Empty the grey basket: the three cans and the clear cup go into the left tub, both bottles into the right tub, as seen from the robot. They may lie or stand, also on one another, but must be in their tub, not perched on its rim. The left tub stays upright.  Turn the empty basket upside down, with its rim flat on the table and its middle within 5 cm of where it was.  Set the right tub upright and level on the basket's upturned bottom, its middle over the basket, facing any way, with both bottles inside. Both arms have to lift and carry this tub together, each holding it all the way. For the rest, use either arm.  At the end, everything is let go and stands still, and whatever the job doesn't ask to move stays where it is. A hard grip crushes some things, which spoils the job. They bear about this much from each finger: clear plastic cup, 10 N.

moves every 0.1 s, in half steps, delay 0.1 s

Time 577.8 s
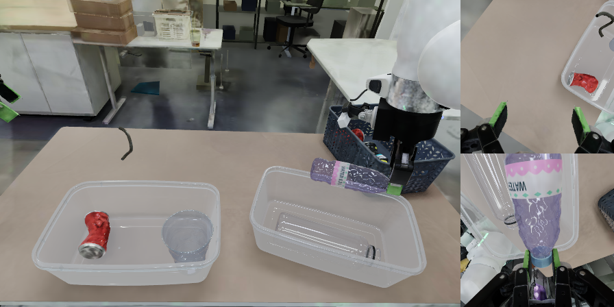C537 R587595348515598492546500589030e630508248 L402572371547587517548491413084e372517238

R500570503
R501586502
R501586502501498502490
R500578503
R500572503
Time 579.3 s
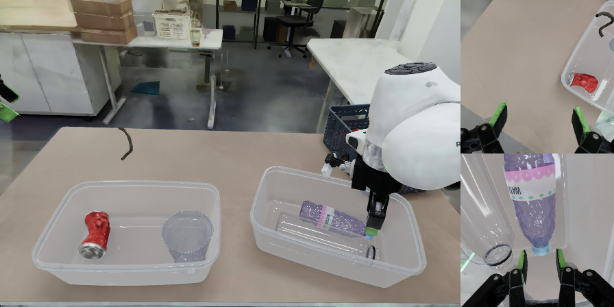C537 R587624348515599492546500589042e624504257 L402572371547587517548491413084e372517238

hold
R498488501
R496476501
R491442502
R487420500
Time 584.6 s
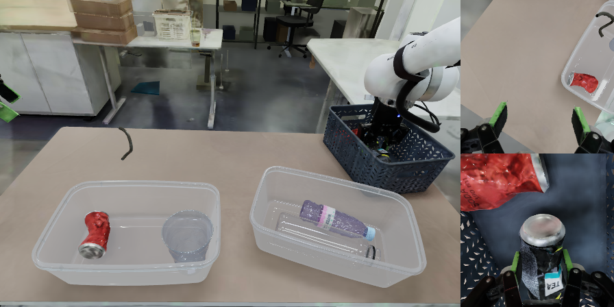C537 R619621420500600501600500499056e607508311 L402572371547587517548491413084e372517238

R500386497
R495396497
R489400494
R463424479498500504490
R440446470498498507490
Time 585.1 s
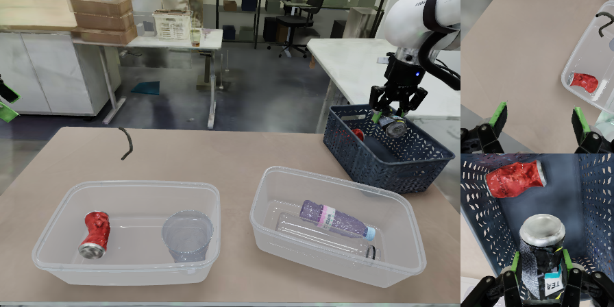C537 R616594419499600500600501499056e609504300 L402572371547587517548491413084e372517238

R406480455498496507490
R391496446499496508490
R378508438499496508490
R384506442501498510490
R382504440499498511490
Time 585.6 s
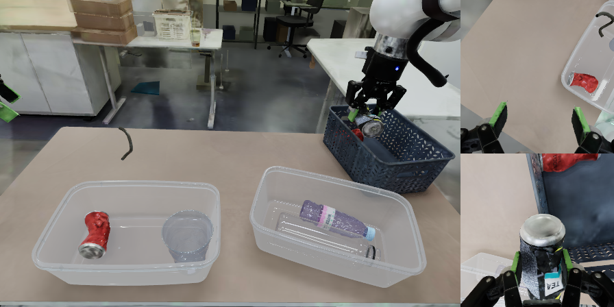C537 R588592406491600499600509503056e609501290 L402572371547587517548491413084e372517238

R381504442499496511490
R382506443501496510490
R381506444501496510490
R381506442499496511490
R382504440499496511490
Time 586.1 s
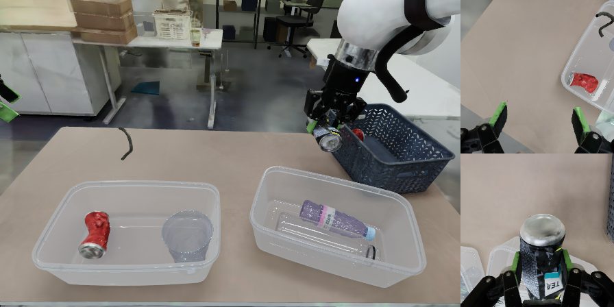C537 R556593391481598498598519508056e608500283 L402572371547587517548491413084e372517238

R382504443499498511490
R381504442501498510490
R382504443501496510490
R381504442499496511490
R381506444499496511490
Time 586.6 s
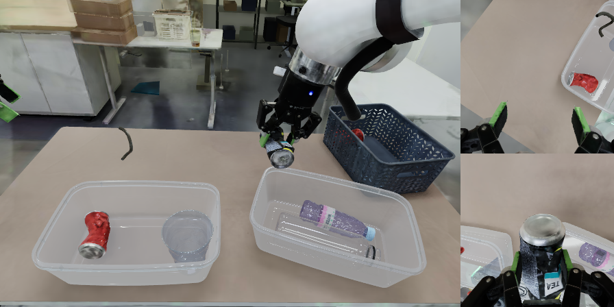C537 R525594375472596496595528512056e606500280 L402572371547587517548491413084e372517238

R381506447498496510490
R379506446498496510490
R379504446499496511490
R379504446499498511490
R378504444499498511490
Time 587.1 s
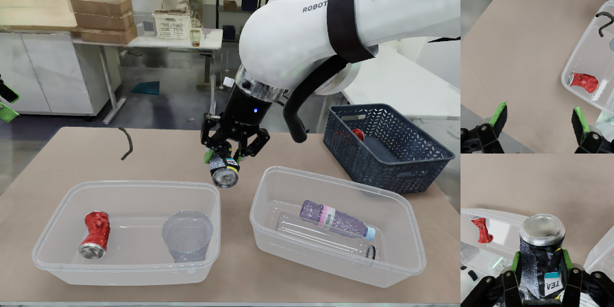C537 R494595361463593494591537515056e599501283 L402572371547587517548491413084e372517238

R376504445498496510490
R381504447499496508490
R379504446501496510490
R379502446499496511490
R392504451498496510490
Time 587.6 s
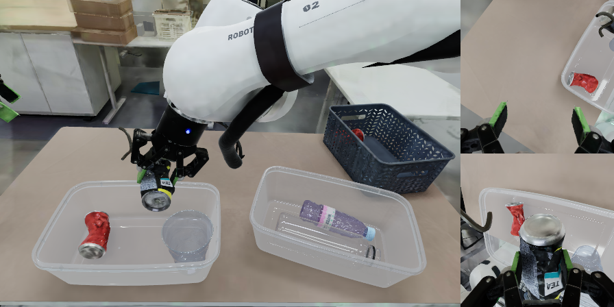C537 R463596345455589492587546519056e588504289 L402572371547587517548491413084e372517238

R402504460498496507490
R435502474500498506490
R459500483
R488500495
R493500498
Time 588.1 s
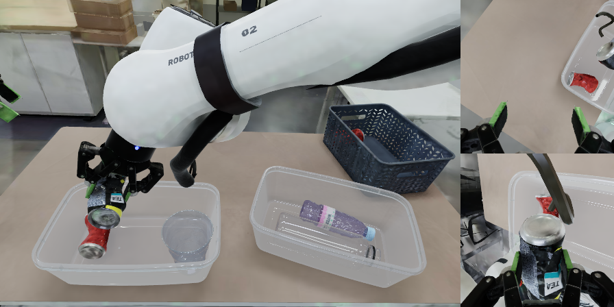C537 R448597339451587491584550520056e581507293 L402572371547587517548491413084e372517238

hold
hold
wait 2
R500512500
R500522500
R500550500
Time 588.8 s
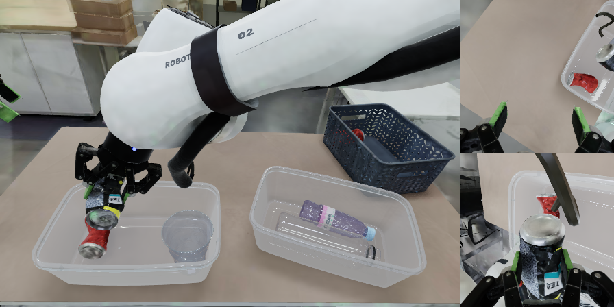C537 R448599339452587490585549520056e579508294 L402572371547587517548491413084e372517238

R500570500
R499586498
R497588500
R499578498
R500572500
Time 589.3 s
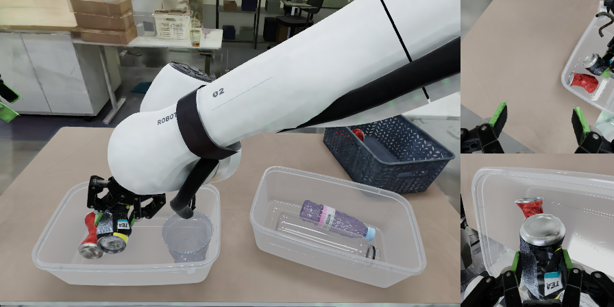C537 R448619339452587491585549520056e573512299 L402572371547587517548491413084e372517238

R500550500
R500536500
R500520500
R500514500
R500506500501502502514
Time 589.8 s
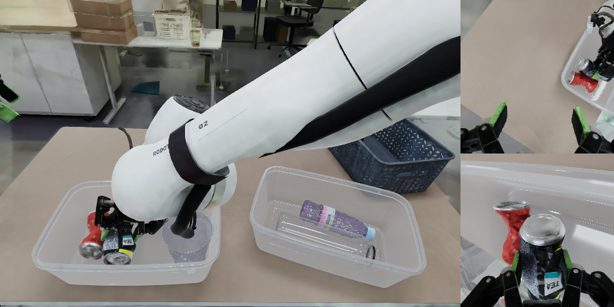C537 R447629339451587491585549520056e570515302 L402572371547587517548491413084e372517238

R500502500501502502512
R502500499500500500512
R503500497500500500506
hold
hold
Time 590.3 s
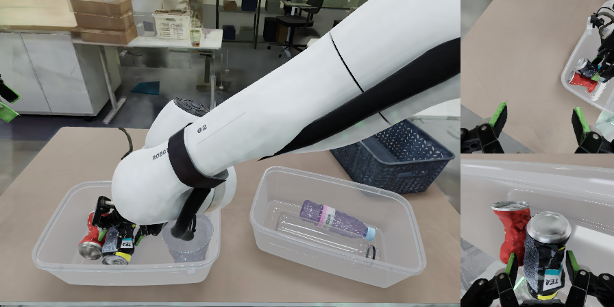C537 R447629339451587491585550520068e570515302 L402572371547587517548491413084e372517238

hold
hold
R508486501
R514476504
R525444505
R531422505
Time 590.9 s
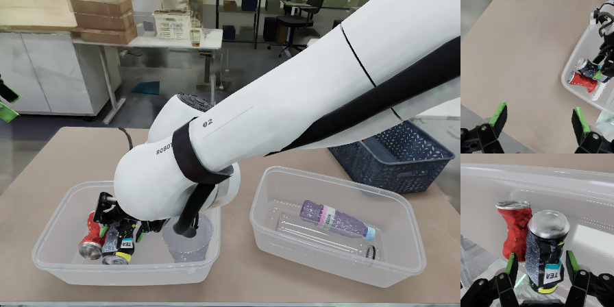C537 R450621340451587492584550520068e575511298 L402572371547587517548491413084e372517238

R528392502
R523382502
R536398514500510497500
R552418529500518497500
R585456546502532496500
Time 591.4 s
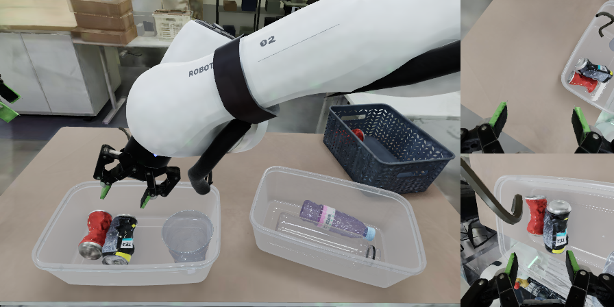C537 R458597343450587495586550514068e587505289 L402572371547587517548491413084e372517238

R601474553505540496500
R616490561506546495500
R614490562506548495500
R617490565506548495500
R617490565507548496500
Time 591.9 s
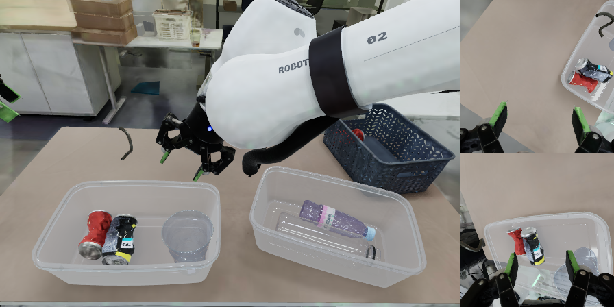C537 R486592359456588518586547479068e601501277 L402572371547587517548491413084e372517238

R616490564506548498500
R616490564505548496500
R614490565506546495500
R614490562505546493500
R614490562506548495500
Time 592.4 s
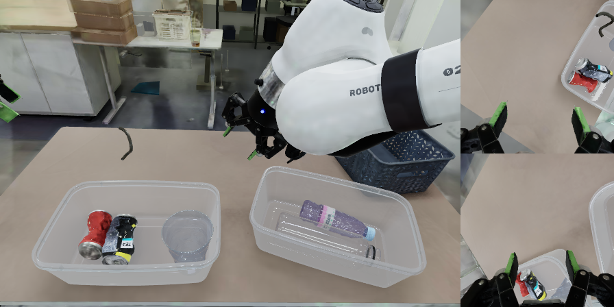C537 R519588378472588540568547444068e607501265 L402572371547587517548491413084e372517238

R616488564506548495500
R616490564506548495500
R614490562503548495500
R613488564503548495500
R614486565506548495500
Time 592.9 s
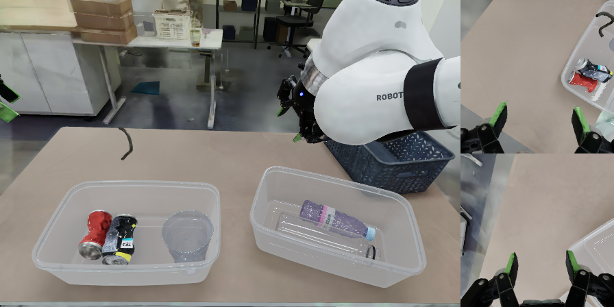C537 R550586394495586550539548421068e603502260 L402572371547587517548491413084e372517238

R614488565506546495500
R614492562505544496500
R610504563502536496500
R608514568502526496500
R604532566502514499500
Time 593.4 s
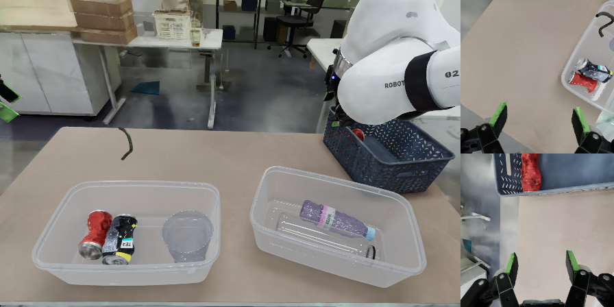C537 R577586409514585551515549414068e599501266 L402572371547587517548491413084e372517238

R606540565502506499500
R606546562
R606546565
R592540558
R581536551
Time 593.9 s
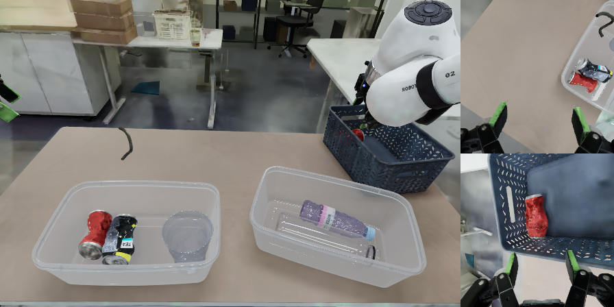C537 R604597424516585551512549414068e603501282 L402572371547587517548491413084e372517238

R551522535
R534512524
R511504509
R505500503
hold
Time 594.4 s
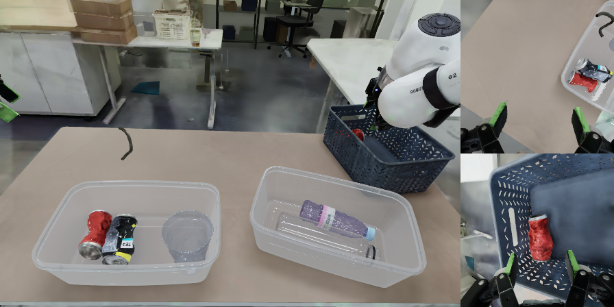C537 R612601429516585551512550414068e607502291 L402572371547587517548491413084e372517238

hold
R504512507
R506522513
R512550529
R514566541
R516578549
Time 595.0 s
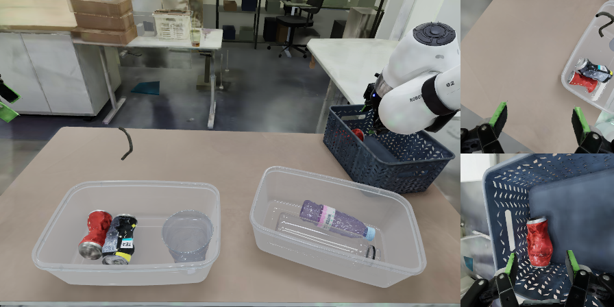C537 R613610433516585551513549414068e610504298 L402572371547587517548491413084e372517238

R516576552
R516570549
R512568548
R511554538
R510540531
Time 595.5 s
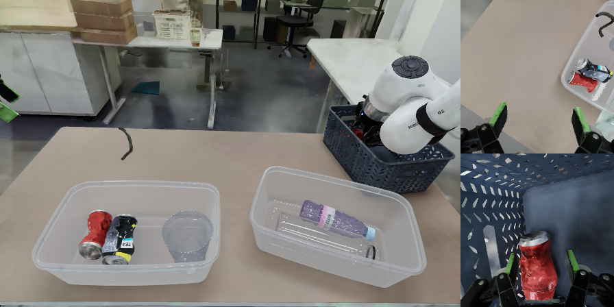C537 R617628444515585551513549414068e617511316 L402572371547587517548491413084e372517238

R508522512490500501500
R506516500483498502500
R502510490476498502500
R502508490476498502500
R501508492479498503500
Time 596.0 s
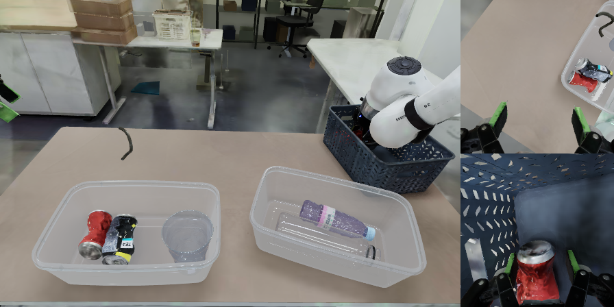C537 R618632443514592537513535407068e620514321 L402572371547587517548491413084e372517238

R500504497486498502500
R502504499493498501460
R502502499497500500460
R501502502500500500460
R500502500500500500460
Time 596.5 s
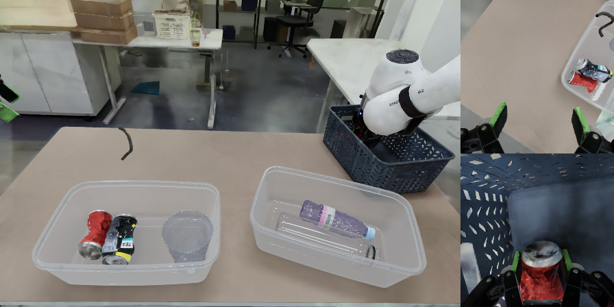C537 R618633443513594533514531406050e621515321 L402572371547587517548491413084e372517238

R500502500500500500460
R502504499500500500460
R502504499500500500460
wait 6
R500490497
R502476496
R505436490
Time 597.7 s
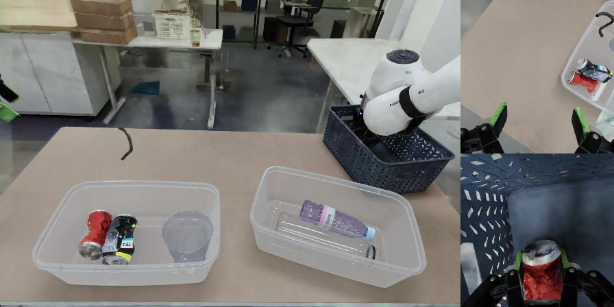C537 R618632443513594533514531406049e620513319 L402572371547587517548491413084e372517238

R506402489
R505382485
R504384483
R505384485
R507382486
